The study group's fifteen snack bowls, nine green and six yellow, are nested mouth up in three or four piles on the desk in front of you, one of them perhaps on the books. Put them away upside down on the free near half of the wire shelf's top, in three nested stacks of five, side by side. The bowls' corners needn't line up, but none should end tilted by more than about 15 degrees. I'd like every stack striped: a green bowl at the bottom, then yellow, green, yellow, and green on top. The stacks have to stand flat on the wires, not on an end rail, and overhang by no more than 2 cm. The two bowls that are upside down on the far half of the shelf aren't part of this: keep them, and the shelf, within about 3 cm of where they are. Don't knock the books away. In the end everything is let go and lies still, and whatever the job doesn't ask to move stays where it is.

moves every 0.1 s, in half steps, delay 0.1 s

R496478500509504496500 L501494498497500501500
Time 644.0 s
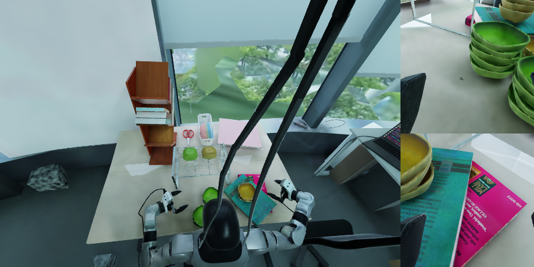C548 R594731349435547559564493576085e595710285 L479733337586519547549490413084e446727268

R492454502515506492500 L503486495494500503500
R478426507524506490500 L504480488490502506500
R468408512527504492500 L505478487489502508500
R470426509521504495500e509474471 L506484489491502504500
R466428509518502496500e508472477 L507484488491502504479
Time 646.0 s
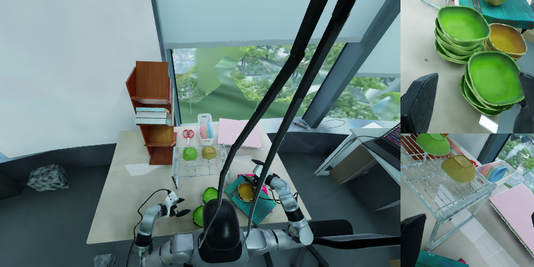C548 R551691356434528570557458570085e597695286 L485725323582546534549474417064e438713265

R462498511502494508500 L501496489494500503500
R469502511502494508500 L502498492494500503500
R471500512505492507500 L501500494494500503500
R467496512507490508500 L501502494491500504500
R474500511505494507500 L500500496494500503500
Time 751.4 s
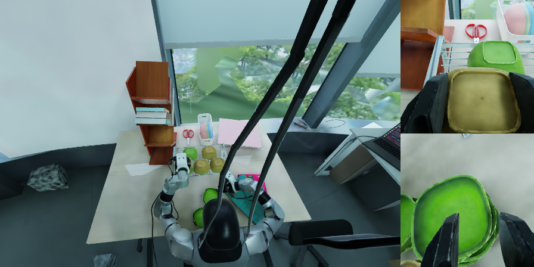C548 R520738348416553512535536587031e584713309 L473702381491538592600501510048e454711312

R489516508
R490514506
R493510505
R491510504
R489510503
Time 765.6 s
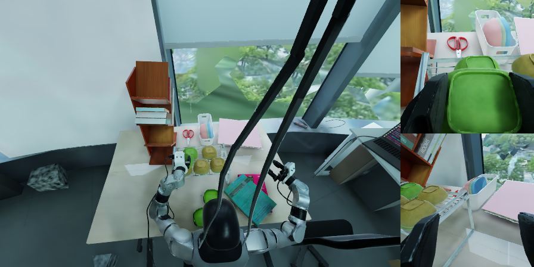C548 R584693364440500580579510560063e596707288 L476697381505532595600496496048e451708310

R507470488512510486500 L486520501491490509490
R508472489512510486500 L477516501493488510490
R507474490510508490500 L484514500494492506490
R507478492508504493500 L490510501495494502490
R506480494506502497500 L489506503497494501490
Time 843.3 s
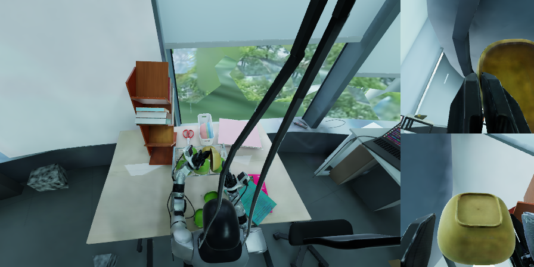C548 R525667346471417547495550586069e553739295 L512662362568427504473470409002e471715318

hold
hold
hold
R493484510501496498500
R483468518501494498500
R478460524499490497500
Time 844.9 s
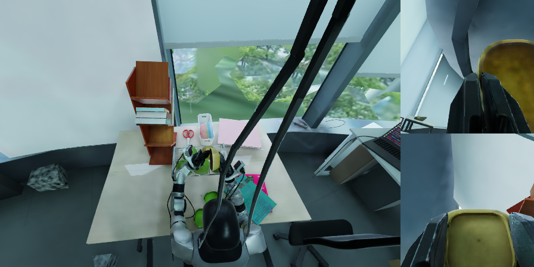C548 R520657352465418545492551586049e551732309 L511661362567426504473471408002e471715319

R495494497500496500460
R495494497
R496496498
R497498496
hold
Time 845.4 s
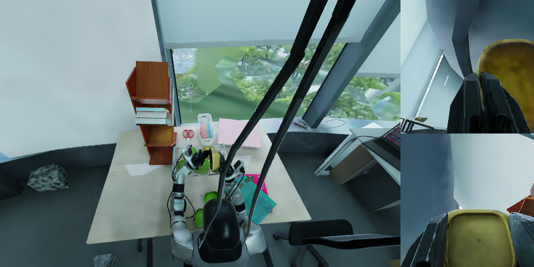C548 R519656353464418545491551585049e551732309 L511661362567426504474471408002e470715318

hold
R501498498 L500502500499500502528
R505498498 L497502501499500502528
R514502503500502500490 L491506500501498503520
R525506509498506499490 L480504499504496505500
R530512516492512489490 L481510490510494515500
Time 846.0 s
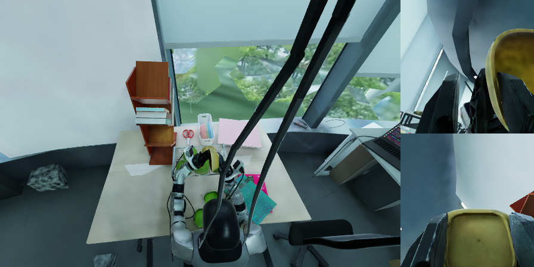C548 R519656352462418543490550586049e553731309 L512663362570429504473469409029e469715318

R532516522488516480490 L483514484514492524500
R526522528482520470490 L488522475515492531500
R524526531480524466490 L490526472516492534500
R520532534479526464490 L490532463518494535534
R520534535480526465490 L490536460520494535534
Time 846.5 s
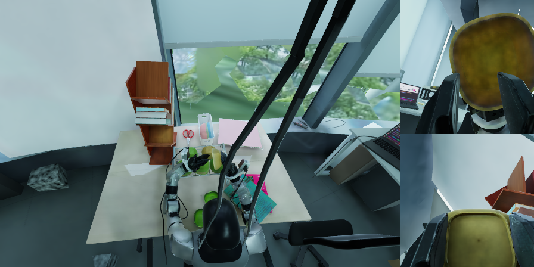C548 R522660356450434556514557581049e562729310 L510670357585448501484473405042e461714315

R518536539480526465490 L491544454520496535521
R518536542480526465490 L490548451520496535500
R517534541480526466490 L487554448520496534500
R516536543480526466490 L486554447521498532500
R516526534485520478490 L489534462516498520500
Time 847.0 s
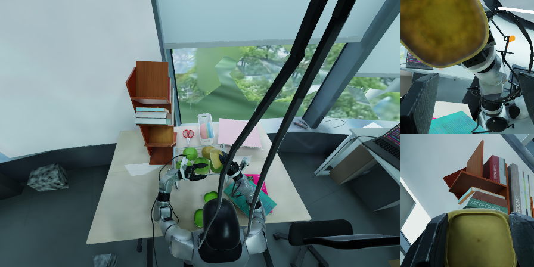C548 R522668363444457571543559569049e569724312 L509684346597475498492480402063e452716307

R514528533486518479490 L488532464518498517500
R513530534486518476490e502488508 L485540460519498519500
R513526534487518477490e500488509 L481538463519496519500
R515528535487520477490 L481538463520498518500
R519528537487524477490 L480544462522498519500
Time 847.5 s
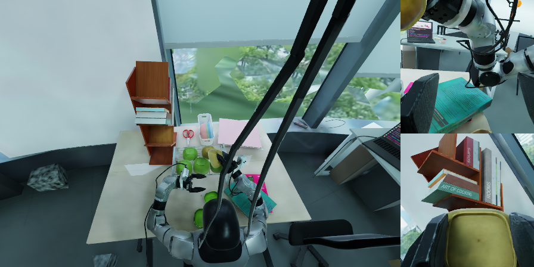C548 R521674368444475579559555560049e571720314 L508695337600491495494487401063e447718299

R518528535487522477490 L479544464520496518500
R516530534488522475490 L480546462522498519500
R517530536488522475490 L478550461523498521500
R515528535488522475490 L479548464523498521500
R518530535488524475490 L479550464525498520500
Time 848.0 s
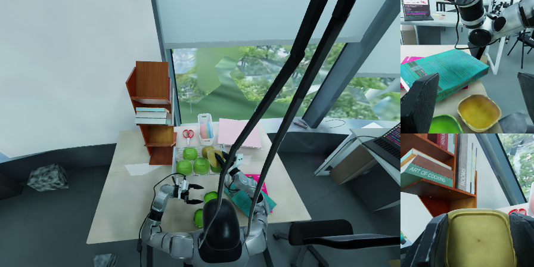C548 R520680372448491585573547550049e571717317 L505708328600507494494495400063e443720289

R518530535487524473490 L477554463525500520500
R519528533488522475490 L477552467525498520500
R520528534488524475490e485486515 L476552469526500523500
R519532533486524475490e481486515 L475556466527500526500e488486446
R519524528490522476490 L477550472524500522500e487482452
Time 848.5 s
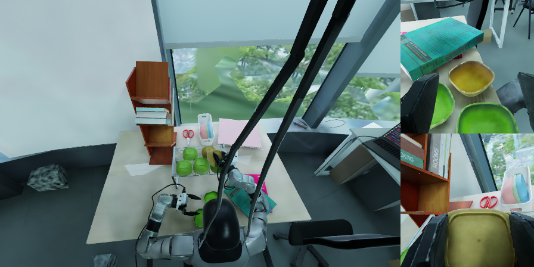C548 R519687378459510591587532536049e569712320 L501723318597525495493508401063e441721277

R522526527488524475490 L476550473524500522500
R520524527488524475490 L478546477525500520500
R519522524489522478490 L478544477523500521500
R518522521491520479490 L482536483524502520500
R517520516492518482490 L484530487520502518500e492478477
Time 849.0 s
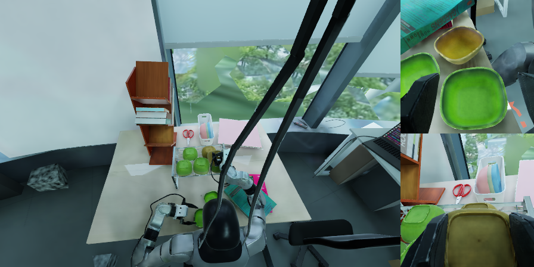C548 R520693382473524593596516524049e565708323 L497734312592540498489520403063e440719268

R515514515492518485490 L485526490519500515500e490474481
R516510513492516489490 L487520491516500513500
R517506511493514492490 L491514495513500509500
R518508509493514492490e482502504 L490514497514500512500
R515510510496514491490e479504505 L488514496515500515500
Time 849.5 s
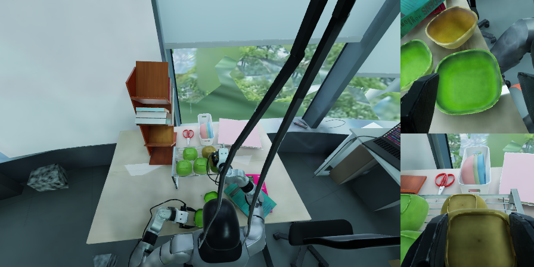C548 R520697383483532593598504517049e562706325 L496739310587548501486528405063e440717264

R517508511496514491490 L488516496516500517500
R526502514499518490490 L490512497517500516500
R519500510498512495490 L491508500510500510500
R516498509500510500490 L493502501506500506500
R517494507501508503490 L493500501
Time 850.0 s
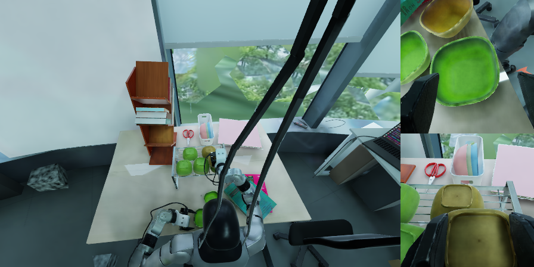C548 R520700383487536592599498514049e559706326 L495742309583555505483534407063e440716262

R517490507503508504490 L493498501
R515490506503508504490 L493498501
R515492506503508504490 L496500500
R512492507503506504490
R509494505503504504490
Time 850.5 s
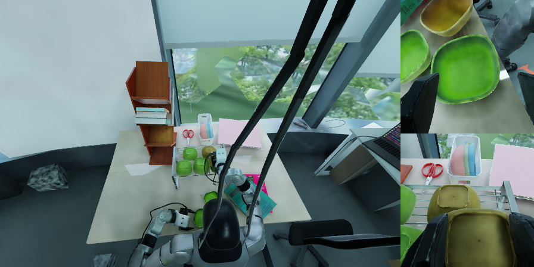C548 R521699384489535593599498512049e559706326 L494742309583556506483535408063e440716262

R505498503
R504500502
hold
hold
hold
hold
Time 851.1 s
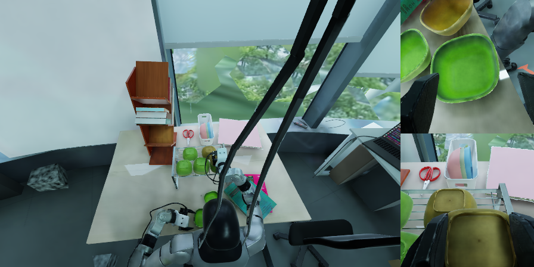C548 R522699384491535593599499510049e560706325 L494742309583556506483535408063e440716262

hold
hold
R498516499 L513518493500504500467
R498534499 L524536486500508500467
R496540498 L531550480500512500479
R492534498 L532552479500514500500
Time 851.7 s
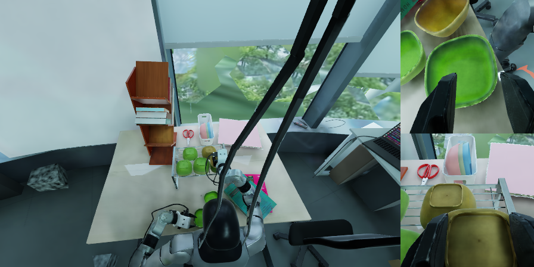C548 R522704384491535593600499510049e560709325 L497746307583556503480535408031e441718263

R494526499 L528548481499516502500
R496524500 L526542485499516502500
R495520497 L520534488499512502500
R495516497 L516526491500508500500
R494510499500498500522 L511516492500504500470
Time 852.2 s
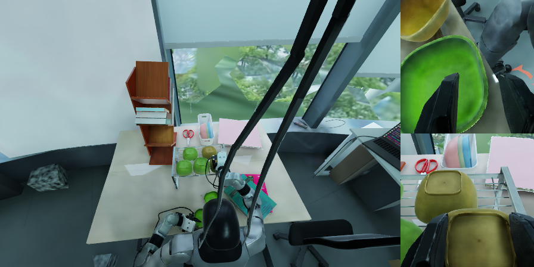C548 R522709384491535593600499510049e561712323 L502754305583556496472534410030e443723264

R494504499500500500522 L507506495500502500470
R494502499500500500519 L504502497500502500484
R496502498 L504500497
L504500497
L504500497
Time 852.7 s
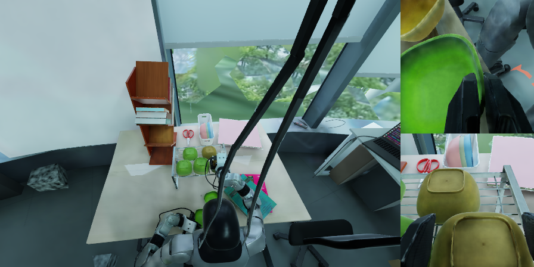C548 R522709384490534593599500510069e561713323 L502755305583556496472535410004e444724265

L504500497
R498482499 L503470499
R498462499 L501440498
R499456497507494508500 L504428505499498493497
R503462495513490518500 L509438509497494485497
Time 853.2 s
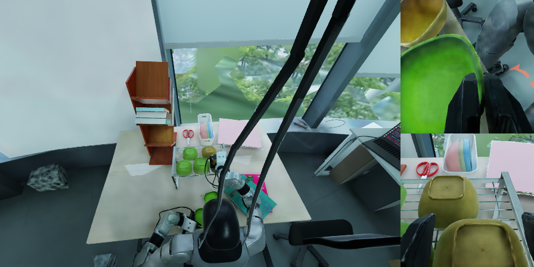C548 R522705384491533594600499510069e562712323 L502748304582556495471534411004e443722265

R506466489520486527500 L512444520494490474497
R506464485526482532500 L514442528492488468497
R511462479529482534500 L518434539490484463497
R512460474531482535500 L517432543489482462497
R512458470531482535500 L518428546488482464497
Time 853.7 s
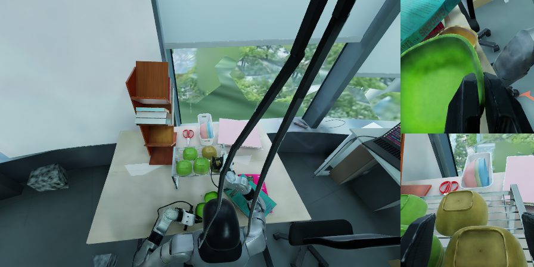C548 R523700381474515595595518524069e568717318 L506735310593536500487534407004e442723268

R513458468530482532500 L519426549488484464497
R511464476522488523500 L512446536491488475497
R509466475520488522500 L513444534491490475497
R511470472522486523500 L513438539490488472497
R512478474518488521500 L512440536494490474497
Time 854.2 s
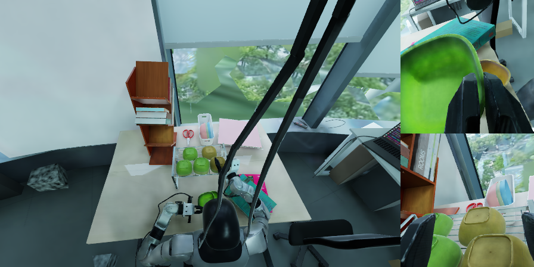C548 R525695375462494592587532538069e573724310 L510722319598516507502529404004e443725274

R511472472518488521500 L512440533491490475497
R509470466519486524500 L511432538492488473497
R508476468516486520500 L511436535494490474497
R506472467517486523500 L510434533494490474497
R506470464517484523500 L509428534492488473497
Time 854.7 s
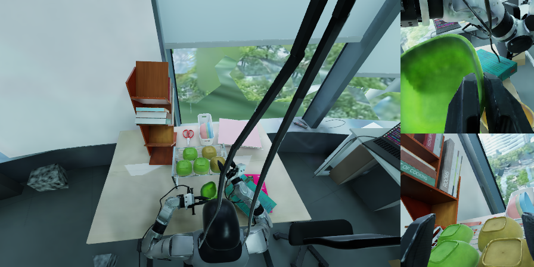C548 R527690368456477587577540550069e574729303 L512709326599498513514522403004e445726281

R505476469515486522500 L508434532493490476497
R505474466515484522500 L507432529494490474497
R501472464514482525500 L506426531495490472497
R502476467511484522500 L505434525495490475497
R500474466512482525500 L503430524494490474497
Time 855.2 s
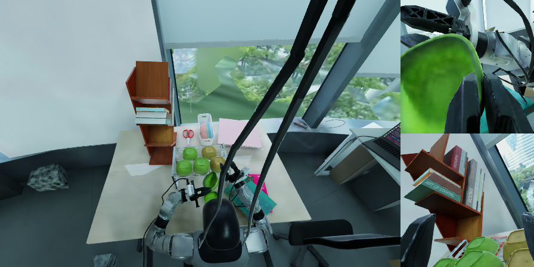C548 R528684361453460578564546562069e573732298 L514694333596480521524513404004e448727288

R498474462513480527500 L503424524493488471497
R496480469508484523500 L501432519495492475497
R495476468509482525500 L499432518495490472497
R492474464510480528500 L499426520494488469497
R493480471506482523500 L498438512495492475497
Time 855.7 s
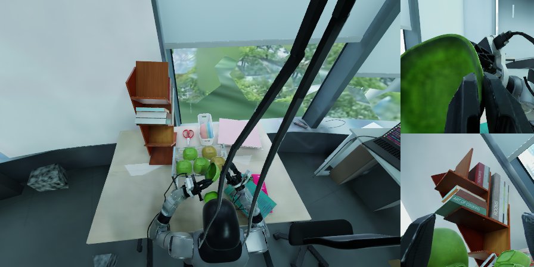C548 R528678355453445569547550573069e570735296 L515679338587462530533502406004e451727294

R489480469506480523500 L497440510495492475497
R488478468508478527500 L496434512493490471497
R489484474506482523500 L498444508497492476497
R487486477504482522500 L497450505495492475497
R486486479504482522500 L497452505495492475497
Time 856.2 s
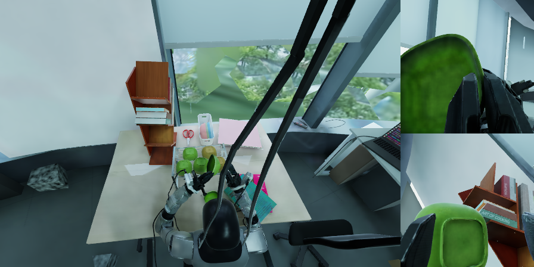C548 R527673350457433561530552580069e565738295 L514669341577449538539491408004e456728300

R486484479506482523500 L497450501497494476497
R485482481506480526500 L497452501495492472497
R484480483508476532500 L497450501493488467497
R486480488507474538500 L500452500493488462497
R487484491507474538500 L502460501494488465497
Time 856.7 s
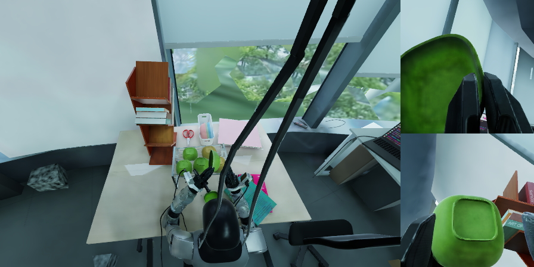C548 R526668346466421551508551585069e558739295 L514658342561435546540475412004e463729305

R489494494505482525500 L502476501496490478497
R489500494501490510500 L501488498500494491497
R491502495501494503500 L501494498
R491500495499494502500 L502494496
R491500495499494502500 L502494496
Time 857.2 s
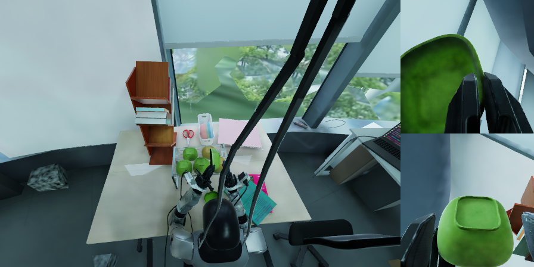C548 R526667346472417548499550587069e553739296 L514656342553431550541469414004e469730306

R491502495500494500500 L501494498
R493502496 L499494497
R495500497
hold
hold
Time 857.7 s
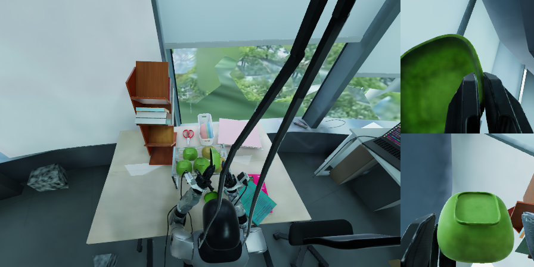C548 R525667346471417547496550587069e553739297 L514655342553431549542470414004e469730307

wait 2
R491484509499496497500
R483468518500494496500
R478460524499492493500
R484464530497494494500
R485470528497494494500
